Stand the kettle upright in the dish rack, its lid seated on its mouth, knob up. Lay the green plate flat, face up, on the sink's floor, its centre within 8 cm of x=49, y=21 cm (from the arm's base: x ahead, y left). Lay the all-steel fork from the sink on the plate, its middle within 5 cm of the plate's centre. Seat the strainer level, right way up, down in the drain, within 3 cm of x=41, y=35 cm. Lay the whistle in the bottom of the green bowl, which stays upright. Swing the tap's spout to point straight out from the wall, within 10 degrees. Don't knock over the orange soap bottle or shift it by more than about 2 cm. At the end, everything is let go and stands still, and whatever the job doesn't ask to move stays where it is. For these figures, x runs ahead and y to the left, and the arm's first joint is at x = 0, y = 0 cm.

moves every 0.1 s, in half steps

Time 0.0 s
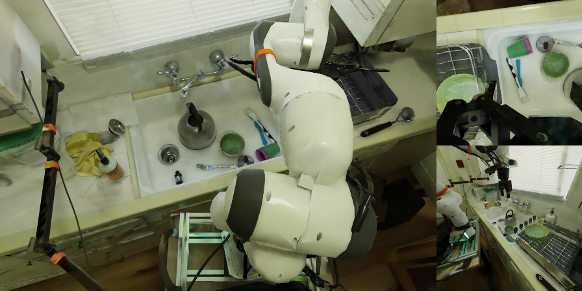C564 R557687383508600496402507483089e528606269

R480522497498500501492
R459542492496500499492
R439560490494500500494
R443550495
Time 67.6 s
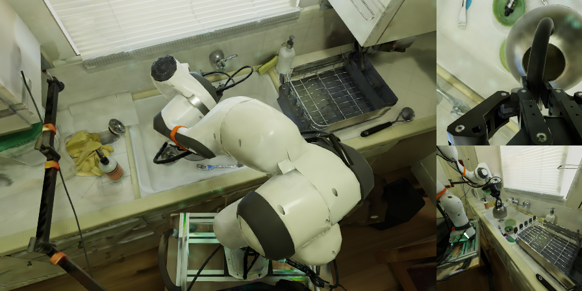C564 R479711384513595528437530428019e532606273

R634426489
R616438492498504501490
R602448493
R571466489
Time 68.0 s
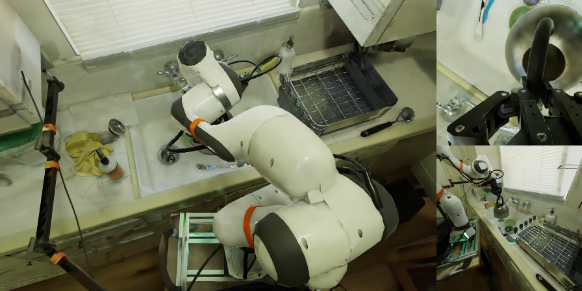C564 R496701386513595528435529430019e538609263

R570468494497502499490
R574466499
R587458505497502497490
R572462506
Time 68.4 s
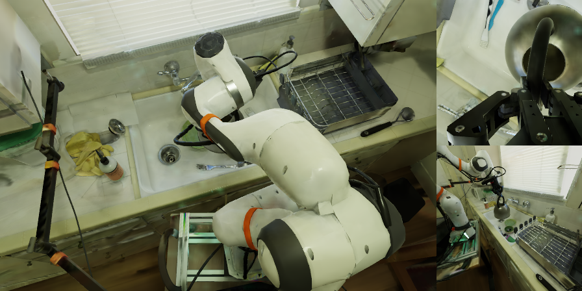C564 R504698386513596527434528430019e540610260

R576458511498502494490
R579456514498502494490
R589452517498504494490
R575458513498502494490
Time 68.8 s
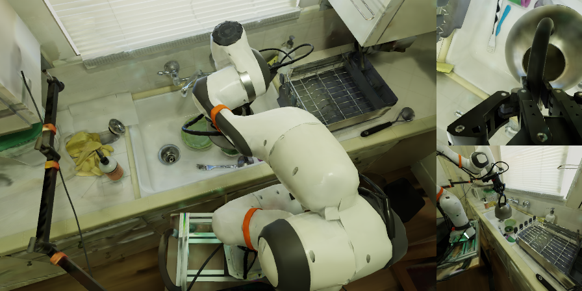C564 R515692389512596526432527431019e540611258

R580458516499502492490
R585456516499502492490
R594454519499504492490
R578462514499502492490
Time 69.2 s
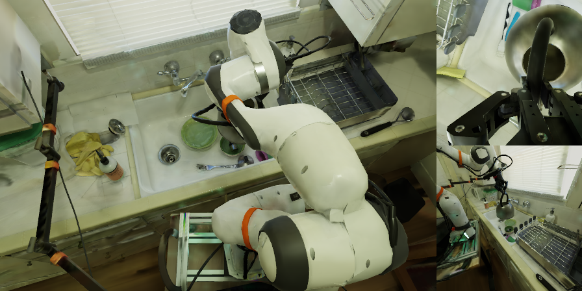C564 R525687392513596526431528433019e540611258

R580462516497502492490
R583462519497502492490
R594460523497504492490
R578468521497504492490
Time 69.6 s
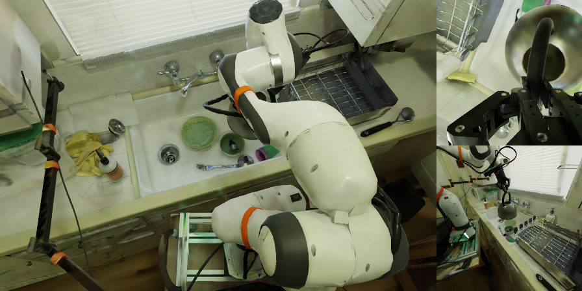C564 R536682394514596526430528434019e540611258

R581468524497504492490
R584468525497504492490
R594464530497504491490
R578472523497504491490
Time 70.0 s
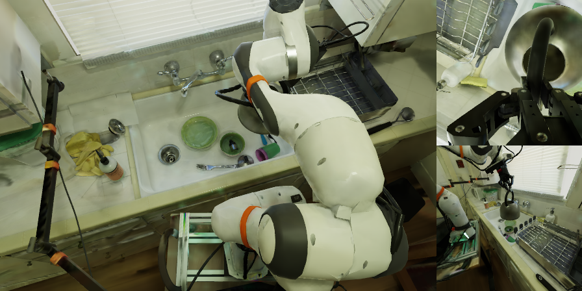C564 R546679397514595526428528436019e540610260

R581472524497504491490
R584472527497504491490
R596468529497504492490
R579472524497504492490
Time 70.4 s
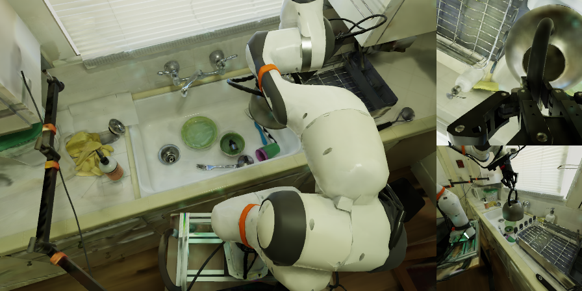C564 R557675401516595526427529438019e540609263

R584472525497504492490
R585472529497504492490
R595470532497506492490
R575476526497504492490
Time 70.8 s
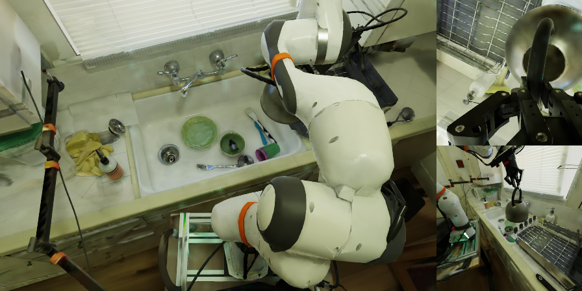C564 R568672404517595527426530440019e540608267

R579480529497506492490
R582484532497506492490
R592486537498506494490
R602492541498506494490
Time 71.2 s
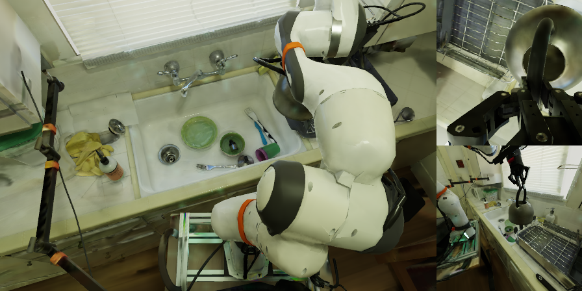C564 R579670406519595526424531443019e540607272

R604498545498506494490
R599502549499506496490
R596510552499508496490
R594516553499508496490
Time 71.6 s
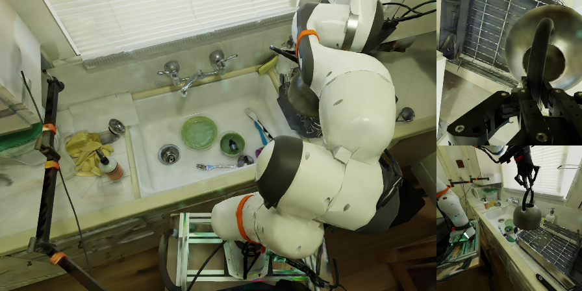C564 R591671410521595525422531445019e540606280

R596522554499508496490
R571516544499506496490
R573518544501506496490
R575520543501506496490
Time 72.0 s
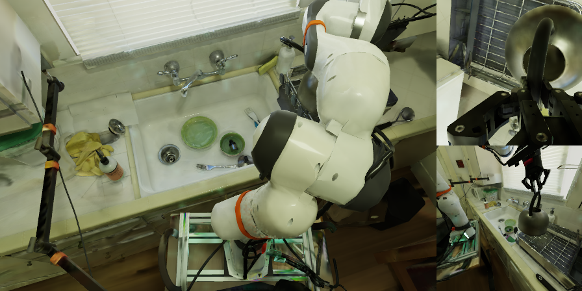C564 R602675415522595523420532448019e538605290

R587526545501506496490
R573520537499504496490
R573530537499506496490
R572540540499506496490
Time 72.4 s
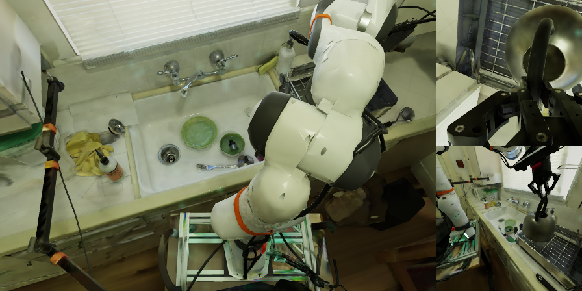C564 R613680419523595522419531451019e537606301

R564536536501504496490
R551548528500502494490
R535552519
R520552514
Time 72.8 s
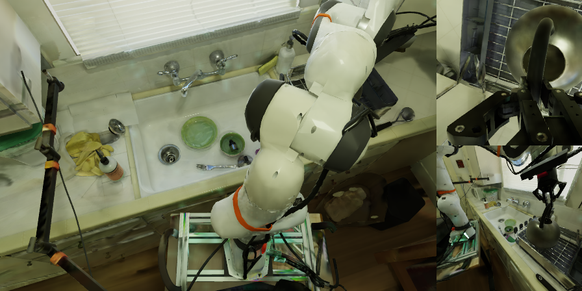C564 R618687422525594521418533452019e536608309

R512542509
R508536504
R507530502
R506528500
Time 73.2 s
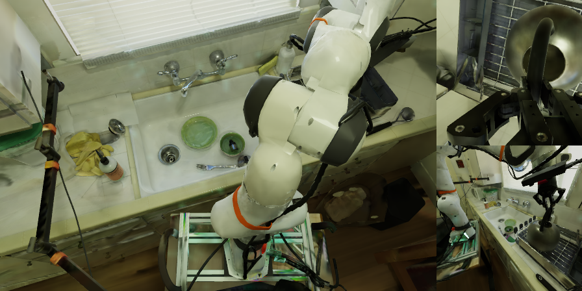C564 R619692423526594521419533452019e536609312

R506526500
R506524500
R506522500
R504522501
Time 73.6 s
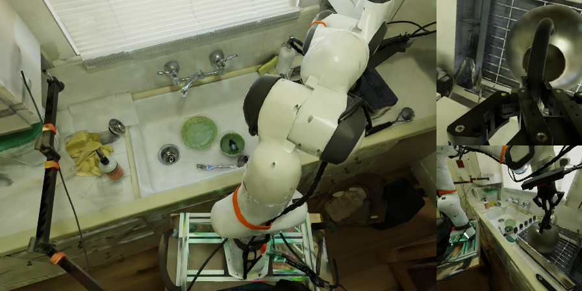C564 R619696423526594521419533452019e536609313

R504522501
R504516501
R505512502
R504510501
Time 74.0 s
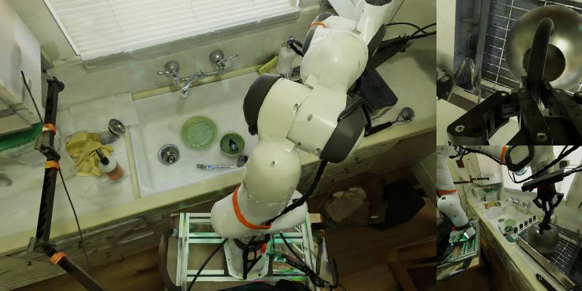C564 R619697423526594521419533452019e536609314

R503510501
R503510501
R503510501
R502510499
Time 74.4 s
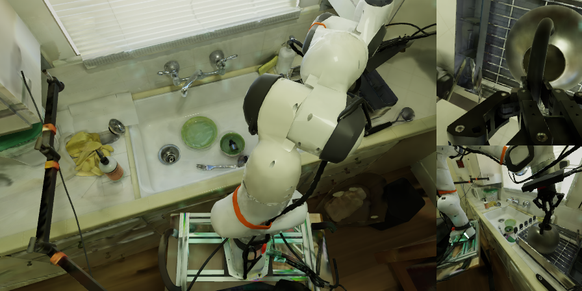C564 R620697423526594522419534452019e536609314

R501508497
R499508498
R497508499
R497508499
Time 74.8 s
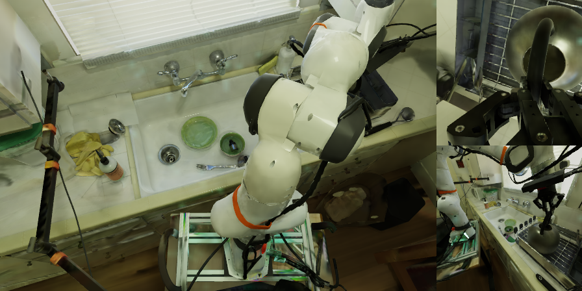C564 R620697423526594523419534452019e536609314

R497508499
R497508499
R497508499
R497508497
R497508497
R497506497
R497506499498500501527
R497506499498500501527
R497506499498500501527
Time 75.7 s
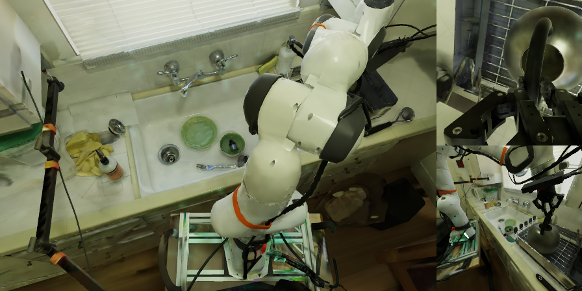C564 R620699423526594522419533452030e536609314

R500500500498502501520
R503492501501502502512
R504486501
R504486501
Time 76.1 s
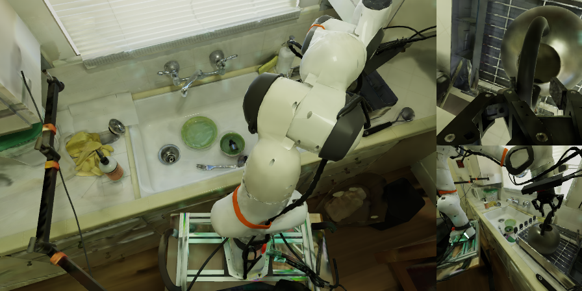C564 R619700423525594521419533452046e536610315

R504486501
R502490499
R499494498
R497496497
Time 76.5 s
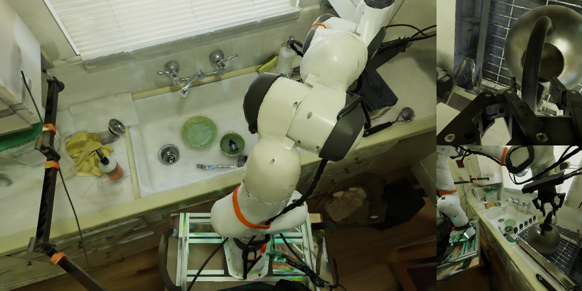C564 R620698424526594522419534453046e536610315

R496498495
R496500495
R488468490
R481436482
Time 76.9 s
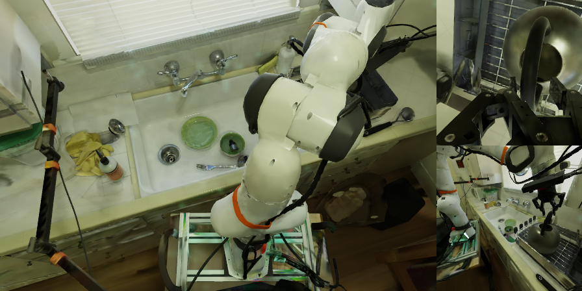C564 R620697423525594522418532452046e536609313

R470418477497500499500
R461412474494500496500
R447460470492502495500
R436508470487504494500
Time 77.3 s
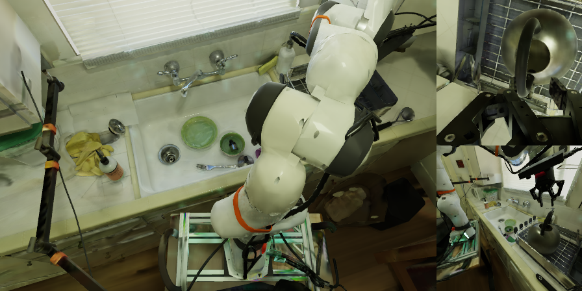C564 R615686420524595520419531450046e537607306

R429550468485504493500
R441558473487504494500
R440562471486504492493
R439562467488504491493
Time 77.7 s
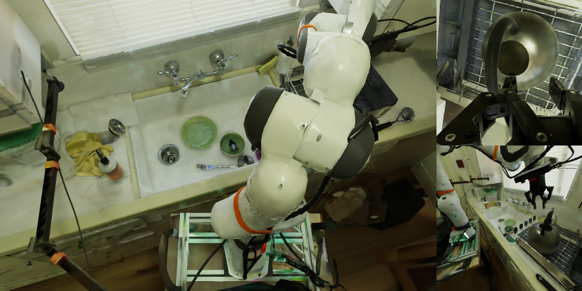C564 R607693417525596513419528449045e536607304

R431564463486504492494
R440552469489504493500
R439552467489504493500
R439554467489502493500
